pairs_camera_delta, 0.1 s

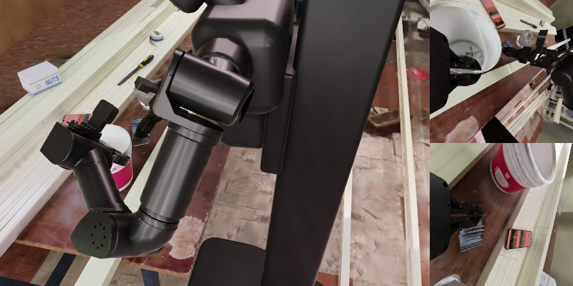R -272 -32 1419, -62 70 36, -29 -63 72, 2. L -271 47 1166, 33 22 92, 80 45 -39, 7. Camera 930, 0 -76 -66

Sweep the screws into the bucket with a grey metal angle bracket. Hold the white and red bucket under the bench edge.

R: position x=+0 y=+0 z=+0 rotation rx=-0.1 ry=+0.0 rz=+0.0 grip=-2 | L: position x=-1 y=+5 z=+4 rotation rx=+0.1 ry=-0.2 rz=-0.1 grip=-7
